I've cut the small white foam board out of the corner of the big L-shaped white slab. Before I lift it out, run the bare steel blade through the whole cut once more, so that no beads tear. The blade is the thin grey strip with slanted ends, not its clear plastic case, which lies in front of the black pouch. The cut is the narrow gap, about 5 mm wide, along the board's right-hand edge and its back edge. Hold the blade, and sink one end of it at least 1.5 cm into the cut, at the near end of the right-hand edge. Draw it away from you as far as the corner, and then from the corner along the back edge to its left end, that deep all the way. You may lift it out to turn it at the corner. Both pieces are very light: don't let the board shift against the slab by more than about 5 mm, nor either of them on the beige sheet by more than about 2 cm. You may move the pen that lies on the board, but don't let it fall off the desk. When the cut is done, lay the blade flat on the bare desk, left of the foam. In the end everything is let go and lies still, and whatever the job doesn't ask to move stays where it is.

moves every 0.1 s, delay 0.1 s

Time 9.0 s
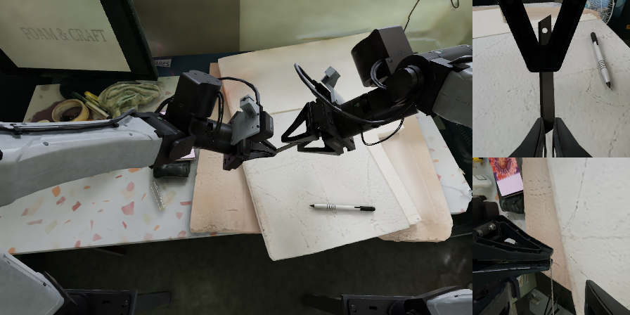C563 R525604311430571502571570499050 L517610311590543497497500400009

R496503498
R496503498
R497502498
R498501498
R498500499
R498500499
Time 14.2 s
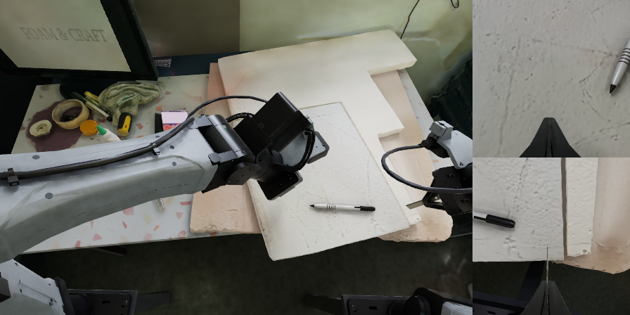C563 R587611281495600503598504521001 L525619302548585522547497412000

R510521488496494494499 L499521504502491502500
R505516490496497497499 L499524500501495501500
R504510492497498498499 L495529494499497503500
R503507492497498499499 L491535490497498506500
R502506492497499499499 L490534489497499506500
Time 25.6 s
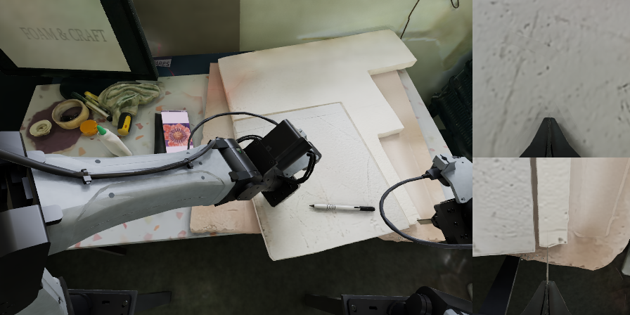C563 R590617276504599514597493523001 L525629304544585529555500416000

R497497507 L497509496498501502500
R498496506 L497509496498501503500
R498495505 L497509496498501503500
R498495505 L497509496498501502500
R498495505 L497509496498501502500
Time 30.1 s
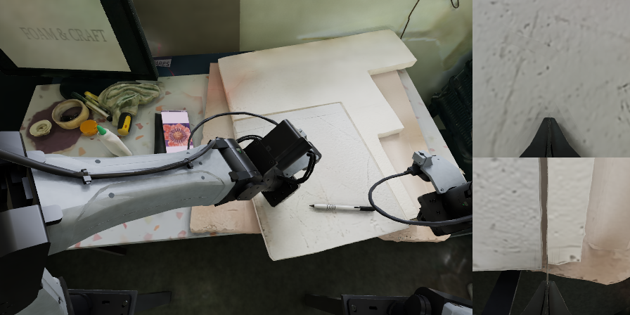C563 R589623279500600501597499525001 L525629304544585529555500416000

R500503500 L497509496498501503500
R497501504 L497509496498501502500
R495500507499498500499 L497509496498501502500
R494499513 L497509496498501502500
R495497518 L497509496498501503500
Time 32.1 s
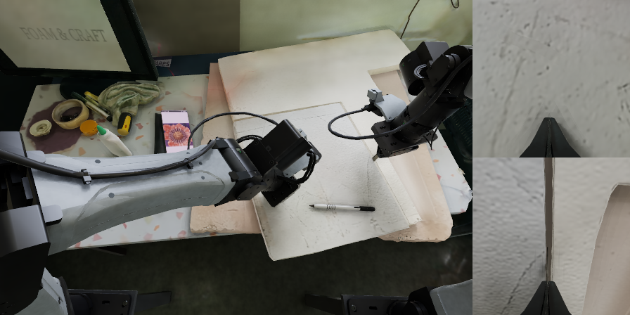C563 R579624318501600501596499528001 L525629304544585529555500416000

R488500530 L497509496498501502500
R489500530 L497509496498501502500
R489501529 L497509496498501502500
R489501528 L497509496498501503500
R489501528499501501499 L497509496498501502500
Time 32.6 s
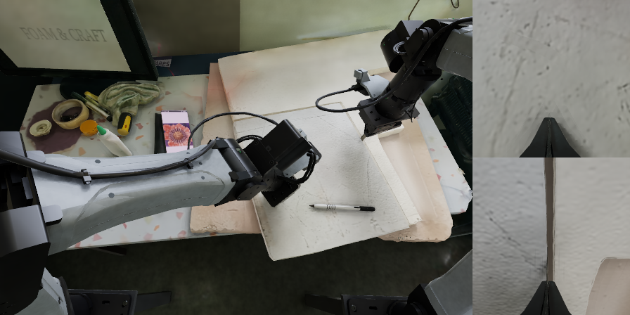C563 R575624333501600501596499527001 L525629304544585529555500416000

R489501527 L497509496498501502500
R489501527 L497509496498501503500
R489502525 L497509496498501502500
R489502524 L497509496498501502500
R489502522 L497509496498501503500
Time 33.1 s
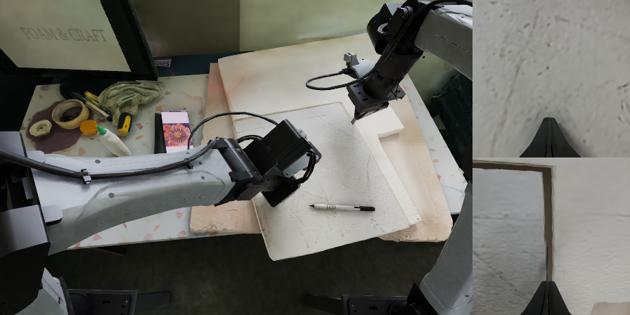C563 R572624344501600501596499527001 L525629304544585529555500416000

R490502522500501502499 L497509496498501502500
R491502521499501501499 L497509496498501502500
R491502519 L497509496498501502500
R491503518501500501499 L497509496498501503500
R491504516503500501499 L497509496498501503500
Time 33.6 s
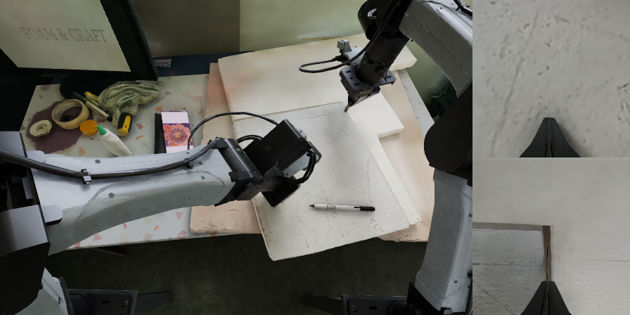C563 R570624353501600502596499526001 L525629304544585529555500416000

R493502511503501501499 L497509496498501502500
R494502509503501501499 L497509496498501502500
R497503507503501501499 L497509496498501502500
R499503506 L497509496498501502500
R499503501 L497509496498501503500
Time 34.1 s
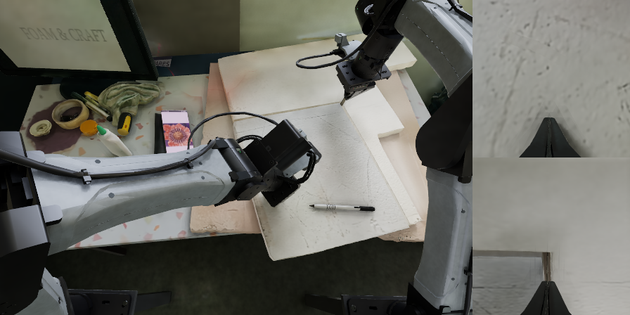C563 R569623357500600507597498526001 L525629304544585529555500416000

R499504499 L497509496498501503500
R499504499 L497509496498501502500
R499504499 L497509496498501502500
R499504499 L497509496498501503500
R499504499 L497509496498501502500
R499504499 L497509496498501502500
R499503499 L497509496498501502500
L497509496498501503500
L497509496498501502500
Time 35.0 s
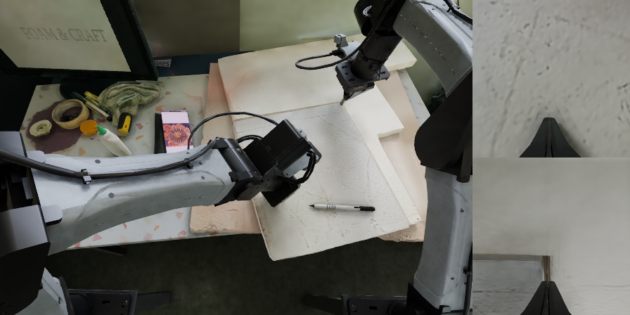C563 R569624357501600506597498526001 L525629304544585529555500416000

L497509496498501502500
L497509496498501502500
L497509496498501502500
L497509496498501502500
R500493497 L497509496498501503500
R500487495 L497509496498501503500
R501479495502501501499 L497509496498501502500
R500472497505501501499 L497509496498501502500
R500468499507500501499 L497509496498501502500
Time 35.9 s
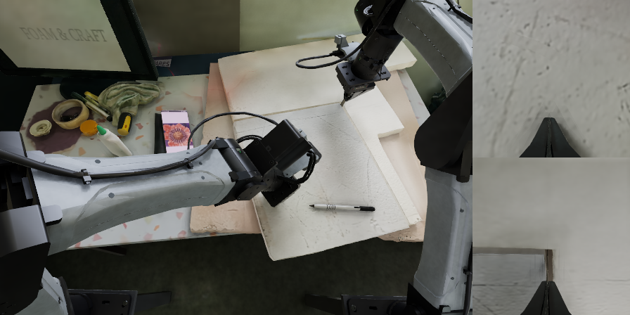C563 R569624356500600504597499525001 L525629304544585529555500416000

R500463499508500501499 L497509496498501502500
R498464500508482499499 L497509496498501503500
R497469500508464498499 L497509496498501503500
R495475502507443495499 L497509496498501502500
R493476501506429494499 L497509496498501502500
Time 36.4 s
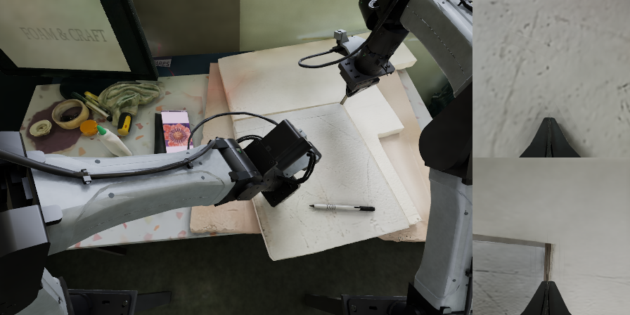C563 R569620356500600507588497547001 L525629304544585529555500416000

R492478502506421493499 L497509496498501502500
R491481504507416493499 L497509496498501502500
R491488502505418492499 L497509496498501502500
R493491501504421492499 L497509496498501502500
R495494501503441494499 L497509496498501502500
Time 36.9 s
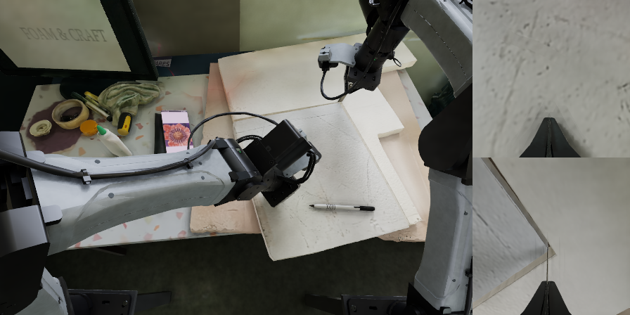C563 R567618357499600509514491599001 L525629304544585529555500416000

R496496501503459496499 L497509496498501502500
R500496501502477498499 L497509496498501502500
R504497501501488499499 L497509496498501502500
R504497500501494500499 L497509496498501502500
R502497500501496500499 L497509496498501502500
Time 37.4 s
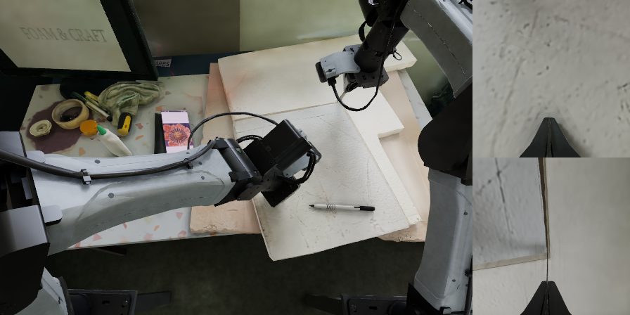C563 R567618358498600510482490598001 L525629304544585529555500416000

R501497499501497500499 L497509496498501502500
R501497499 L497509496498501502500
R501497499 L497509496498501502500
R501497499 L497509496498501502500
R501498498 L497509496498501502500
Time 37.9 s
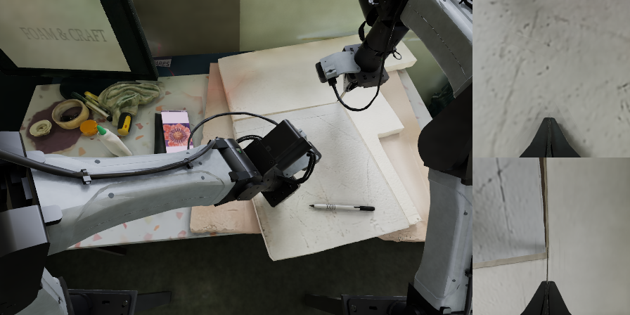C563 R567618358498599510480490597001 L525629304544585529555500416000

R501498498 L497509496498501502500
R501495498 L497509496498501502500
R501493499 L497509496498501502500
R501493499 L497509496498501502500
R501493499 L497509496498501502500
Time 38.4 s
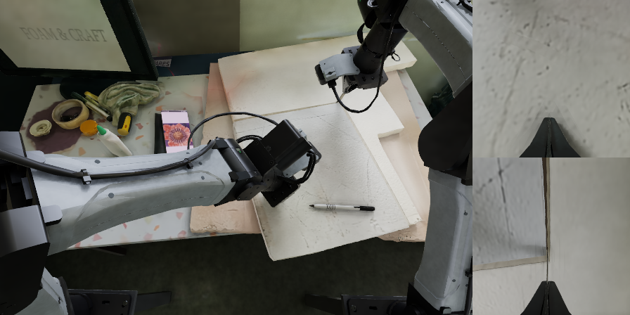C563 R567619358498600510479490597001 L525629304544585529555500416000

R501495499 L497509496498501502500
R501497499 L497509496498501502500
L497509496498501502500
L497509496498501502500
L497509496498501502500
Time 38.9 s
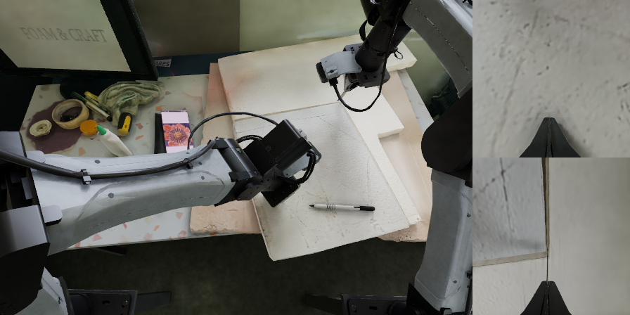C563 R567618358498599511479489597001 L525629304544585529555500416000

L497509496498501502500
L497509496498501502500
R500502501 L497509496498501502500
R500502502 L497509496498501502500
R500504502 L497509496498501502500
R500505503 L497509496498501502500
R500506502 L497509496498501502500
R500507502499500500499 L497509496498501502500
R500508502 L497509496498501502500
R500510502498500500499 L497509496498501502500
R500511502 L497509496498501502500
R500513503 L497509496498501502500
R500514503 L497509496498501502500
R500516503 L497509496498501502500
R500516502 L497509496498501502500
R499515502497500500499 L497509496498501502500
R499514501497500500499 L497509496498501502500
R499513502 L497509496498501502500
R499513503 L497509496498501502500
R499513503 L497509496498501502500
R499513503 L497509496498501502500
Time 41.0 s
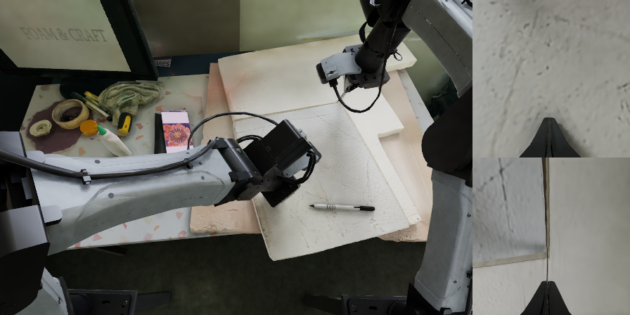C563 R567619358498599510479490597001 L525629304544585529555500416000

R500510502 L497509496498501502500
R500504502 L497509496498501502500
R500502501 L497509496498501502500
L497509496498501502500
L497509496498501502500
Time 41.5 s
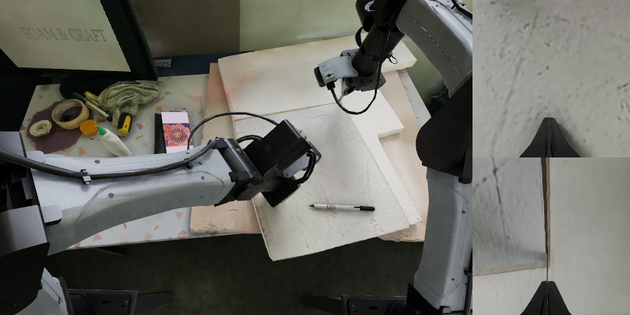C563 R567622358498600508479491597001 L525629304544585529555500416000

R500498501 L497509496498501502500
L497509496498501502500
L497509496498501502500
L497509496498501502500
L497509496498501502500
R500502499 L497509496498501502500
R500505499499500500499 L497509496498501502500
R500507498 L497509496498501502500
R500510498497500500499 L497509496498501502500
R495510496496500500499 L497509496498501502500
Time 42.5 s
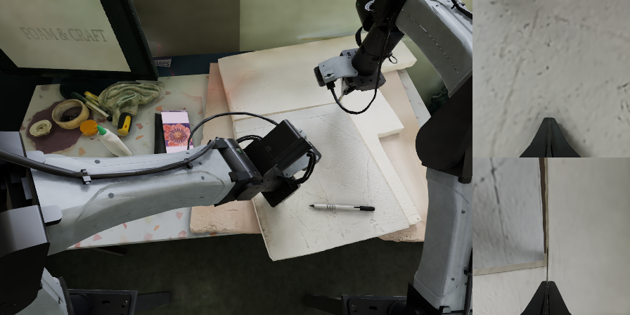C563 R567622359498600509479491597001 L525629304544585529555500416000

R490508495496500500499 L497509496498501502500
R486503495498499501499 L497509496498501502500
R485499495498500502499 L497509496498501502500
R478500493498500503499 L497509496498501502500
R473500492497500504499 L497509496498501502500
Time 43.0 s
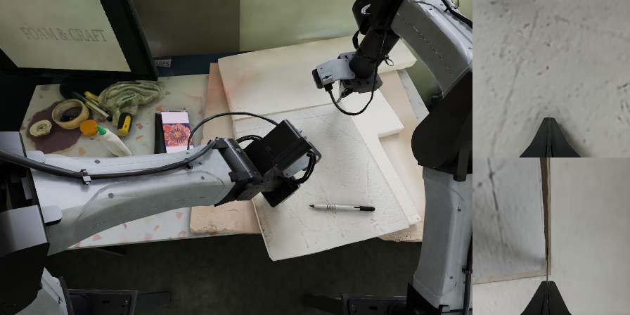C563 R566624358497600506480493598001 L525629304544585529555500416000

R468500490497499504499 L497509496498501502500
R465500490497499505499 L497509496498501502500
R463501490497500505499 L497509496498501502500
R462501489496500506499 L497509496498501502500
R462501488496501506499 L497509496498501502500
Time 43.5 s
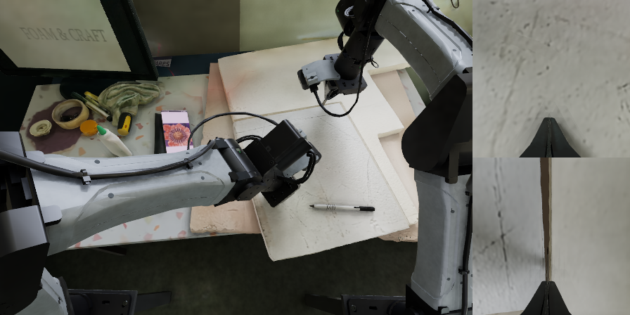C563 R554624356491600504478494597001 L525629304544585529555500416000

R461502489496501506499 L497509496498501502500
R460502490496501507499 L497509496498501503500
R459503491497501507499 L497509496498501502500
R459503491497501507499 L497509497498501502500
R459503490497501507499 L497509496498501502500
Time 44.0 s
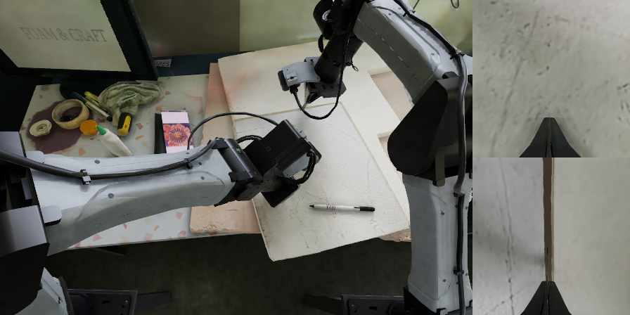C563 R541624353484599501479496598001 L525629304544585529555500416000

R459503489497500507499 L497509497498501502500
R459504489496500507499 L497509496498501502500
R459504488496500507499 L497509497498501502500
R459504489496501507499 L497509497498501502500
R459503488497501507499 L497509497498501502500
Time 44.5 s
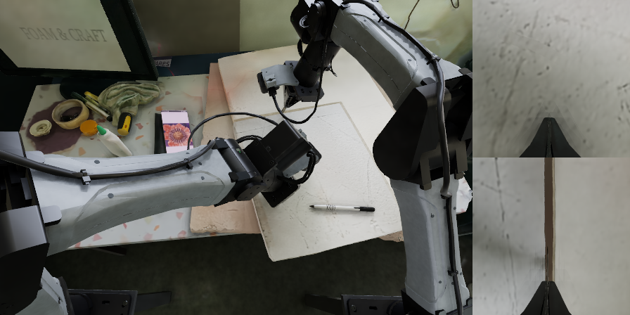C563 R528625350477597498478496598001 L525629303544585529554500416000

R457502488497501507499 L497509497498501502500
R458503487496500507499 L497509497498501503500
R459504487496501507499 L497509497498501502500
R460504487497501507499 L497509497
R459502487497501507499 L497509497498501502500
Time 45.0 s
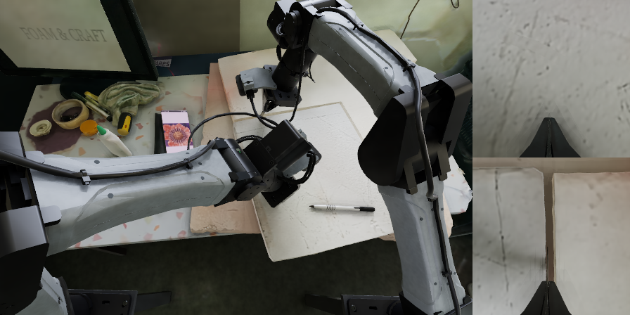C563 R513625348468595498479495598001 L525629303544585528554500416000

R460503485496500507499 L497509497498500503500
R462504485496500506499 L497509497498501502500
R463504487496501506499 L497509498
R463502487497500507499 L497509498
R465501487497500507499 L497509498
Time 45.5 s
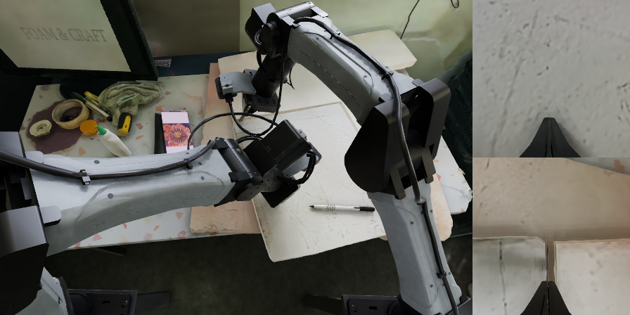C563 R501625344462592496479496598001 L525629303544585528554500416000

R469501487497500506499 L497509498
R480503490497501503499 L497509498
R487504492497501502499 L497509498
R492504494 L497509498
R493504495 L497509498
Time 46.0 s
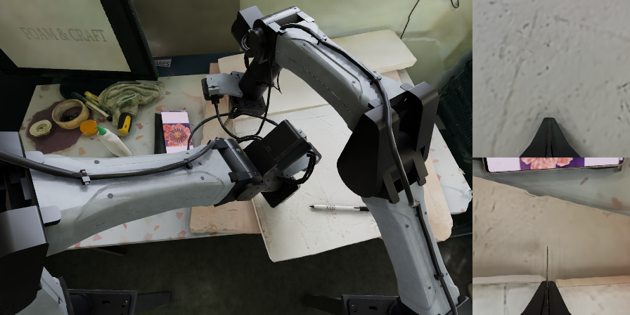C563 R495625343458590496480495598001 L525629303544585528554500416000

R494505495 L497509498
R494504495 L497509498
R494503495 L497509498
R496503495 L497509498
R498503497 L497509498
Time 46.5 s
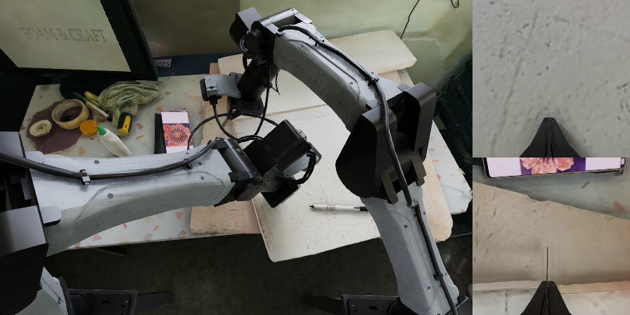C563 R493625342457590495480496598001 L525629303544585528554500416000

R501503498 L497509498
R502502499 L497509498
R502502499 L497509498
R502502499 L497509498
R502502499 L497509498
R502502499 L497509498
R501502499 L497509498
L497509498
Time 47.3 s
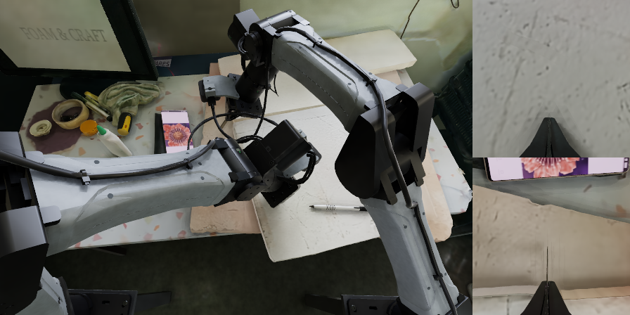C563 R493626341457590494479497598001 L525629303544585528554500416000

L497509498
L497509498
R502499501 L498506498
R504497502499500502499 L498503499499500502500
R504494501499500506499 L494493497500500501500
R502490499498499509499 L489484496500500500500
R503482498498499512499 L476472490501499499500
R503474497499499514499 L468459487502498497500
